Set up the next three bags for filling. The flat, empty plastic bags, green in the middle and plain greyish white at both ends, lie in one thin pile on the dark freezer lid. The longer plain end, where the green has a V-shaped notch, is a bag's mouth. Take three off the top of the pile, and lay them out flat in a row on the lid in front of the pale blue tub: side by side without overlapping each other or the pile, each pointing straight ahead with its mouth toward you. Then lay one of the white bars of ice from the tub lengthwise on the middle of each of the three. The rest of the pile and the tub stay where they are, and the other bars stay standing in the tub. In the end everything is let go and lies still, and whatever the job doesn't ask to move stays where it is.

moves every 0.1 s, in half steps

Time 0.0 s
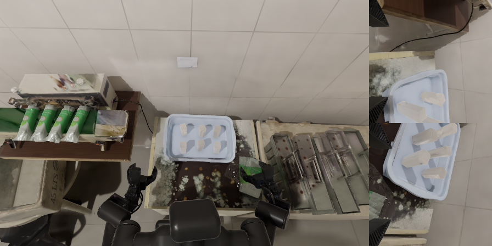C563 R580778331478559578596499528103e574767211 L438778331510557582599503486103e410764207

R498506492492492502487
R495512484482484506487
R503516477472478507477
R502520471465472511483
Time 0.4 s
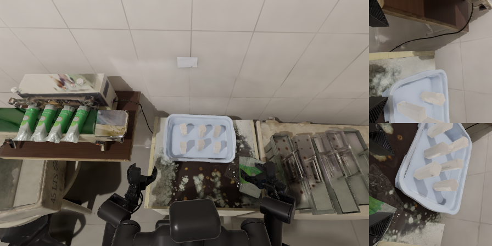C563 R578782327464568564591511540085e586764216 L438778331510557582599503486103e410764207

R505522469460470514478
R504524467458470515485
R504526467455474514478
R502530464453476515484
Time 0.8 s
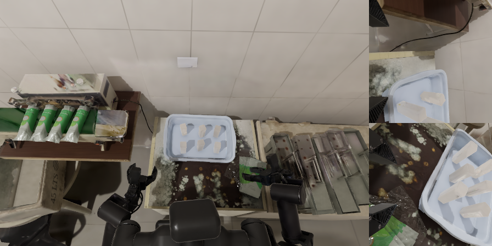C563 R577787319445578531578536550061e606753226 L438778331510557582599503486103e410764207

R502542464457500506477
R503550461464522493484
R498536473476518491490e567408507
R507536473478534478484e554422501
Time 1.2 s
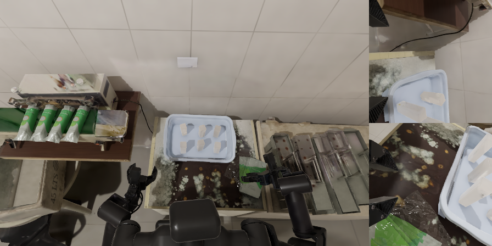C563 R577795314446582519580544540041e614743230 L438778331510557582599503486103e410764207

R507542468477550469487e536446491
R506550462475562461478e537436476
R507554457471574454484e538428471
R515564447461586449490e534432475
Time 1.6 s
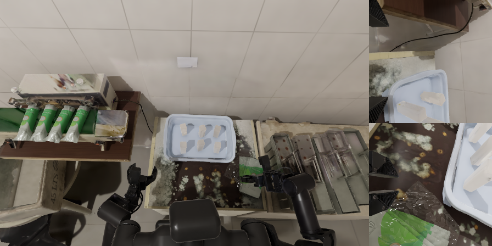C563 R575802315458587525589535527020e618737228 L438778331510557582599503486103e410764207

R520574431451596448500e529442486
R530586416440602445500e524454502
R535598397431604445500e517472520
R535596385428590452500e511484531
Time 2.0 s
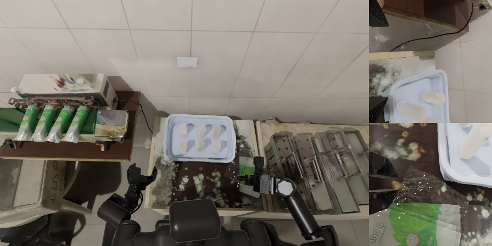C563 R575809315484595526597520487018e621733229 L438778331510557582599503486103e410764207

R529588383433572460500e504496535
R517556414454542476500
R496518470485508495500
hold
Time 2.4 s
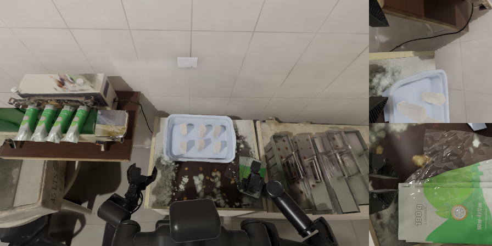C563 R578818302502600503592500461018e621733232 L438778331510557582599503486103e410764207

hold
hold
hold
R508526493
R514552487
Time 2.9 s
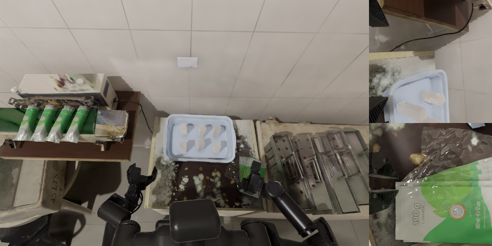C563 R579821302502600504592500461018e621733232 L438778331510557582599503486103e410764207

R509556483
R502548487e496510500
R497526495e499502503
R500508500
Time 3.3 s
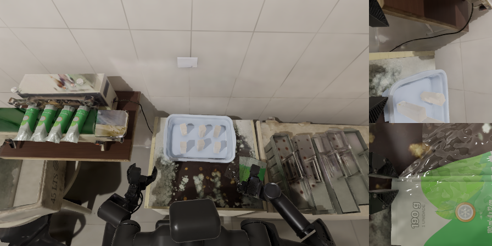C563 R580829300502600503592500461018e620735232 L438778331510557582599503486103e410764207

R501500502500500500481
R501500502500500500481
R500500500500500500488
R500500500500500500492
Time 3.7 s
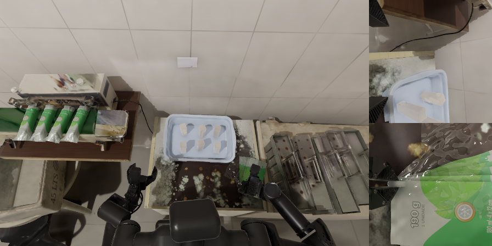C563 R580829300502600503592499461008e620735232 L438778331510557582599503486103e410764207

R500500500500500500492
R500500500500500500492
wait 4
R495488491
R491474484
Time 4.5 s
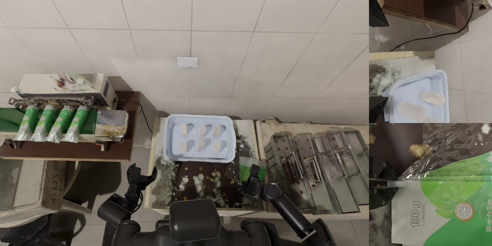C563 R579827299502600503592500460008e620735231 L438778331510557582599503486103e410764207

R468480461500496500492
R447490441500494500492
R417500442499484503492
R400504459499474503492e482534508
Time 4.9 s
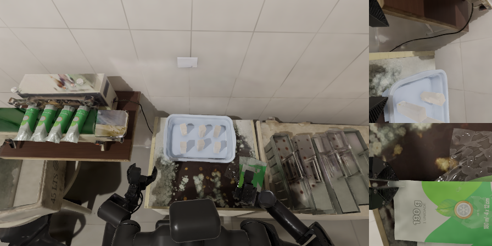C563 R568826290502600503595499468008e619736228 L438778331510557582599503486103e410764207

R389504472501472502492e470552524
R385502481501474502492
R377504488500478504492
R375504496502482503492
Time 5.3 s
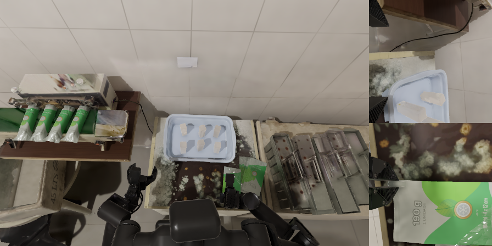C563 R546827285502600503599499484008e610748233 L438778331510557582599503486103e410764207

R371504501501488502492e435568552
R368502503499490503492e457534601
R372502507501490502492
R377502507503488501492
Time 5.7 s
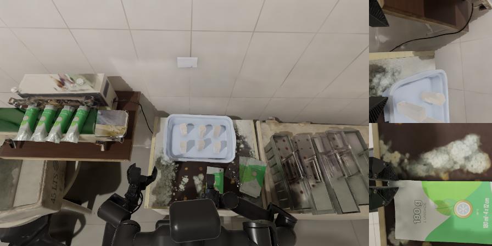C563 R520829285500600502599500489008e599756251 L438778331510557582599503486103e410764207

R377502507504488500492
R378502509503488498492
R378504509502486499492
R380502512504488500492
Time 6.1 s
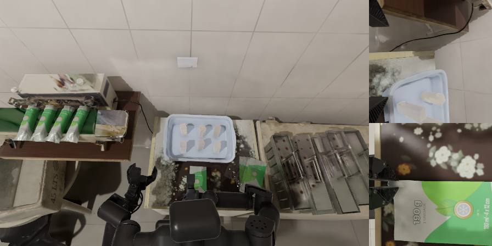C563 R496830285500600502600500496008e581757274 L438778331510557582599503486103e410764207

R378504506503490501492e383500566
R377504504503490501492
R401510504502494499492
R422516501500496500492
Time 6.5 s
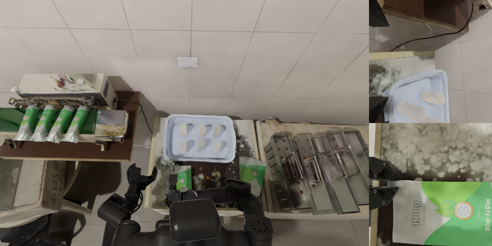C563 R474832286500600503600500501008e561758282 L438778331510557582599503486103e410764207

R462512502e459490517
R487502501e486488515
R500500504
hold
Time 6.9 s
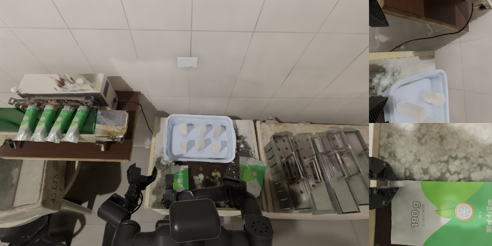C563 R471833286500600503600500502008e557757284 L438778331510557582599503486103e410764207

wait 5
R501498502500500500514
R501498502500500500512
R500498500500500500509
Re494478526
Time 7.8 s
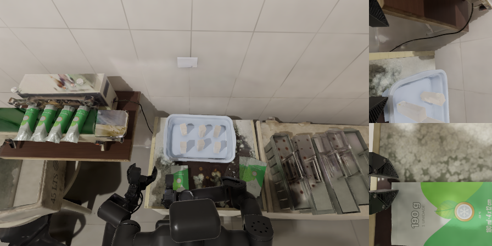C563 R471833285500600503600500502019e557757284 L438778331510557582599503486103e410764207

R503470501e498468536
R505442509
R549446513503506501500
R595462521503512501500
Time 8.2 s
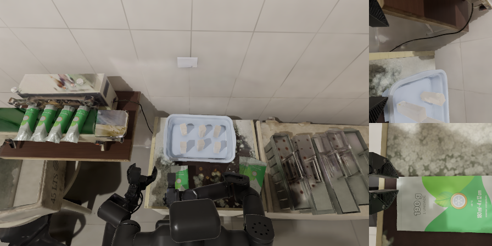C563 R477823287500600504600500500019e564751289 L438778331510557582599503486103e410764207

R629484527502514499500e622456510
R633494527502514499500e626446501
R642500529503514498500
R640500525502514499500
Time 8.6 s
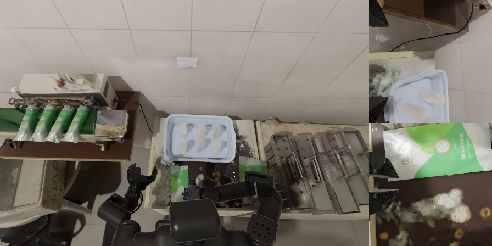C563 R504822293500600507600500491019e588743286 L438778331510557582599503486103e410764207

R639500523502514499500
R639500523502516499500
R639500523502516499500
R640498525502516499500
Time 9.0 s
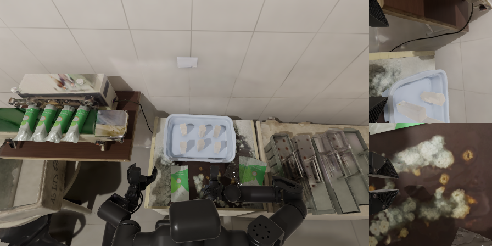C563 R531822299501600509598500482019e610730274 L438778331510557582599503486103e410764207

R640498525502516499500
R638498526503516498500
R639498528503516498500
R640498530502518499500
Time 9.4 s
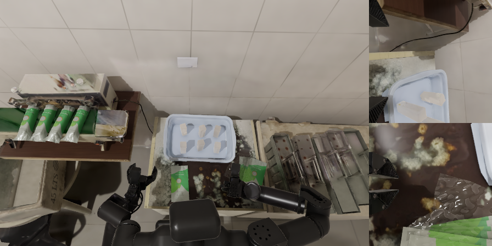C563 R559822303503599511597500474019e623717260 L438778331510557582599503486103e410764207

R637496529502518499500
R634496531503518498500
R607496525503514498500
R581496520503512501500
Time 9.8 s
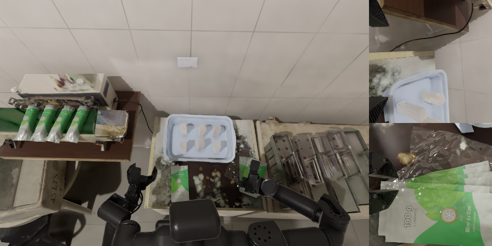C563 R583822308505599512594499466019e627709250 L438778331510557582599503486103e410764207

R537498511501508502500
R513498506
R495498503
R495498503
R494500501
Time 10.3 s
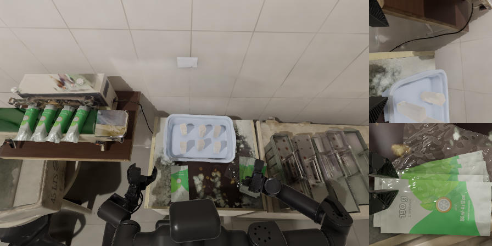C563 R586822309506599512593499464019e628707248 L438778331510557582599503486103e410764207

R494500501
R496500500
hold
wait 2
R506516522
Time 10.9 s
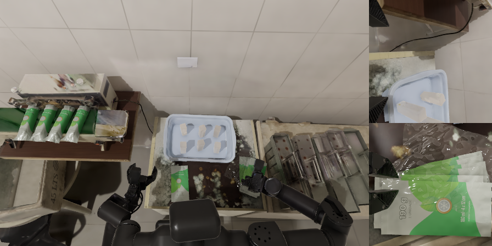C563 R586822310505599513593500463019e627708249 L438778331510557582599503486103e410764207

R512530544500504500500
R511536540
R508536525
R505524509
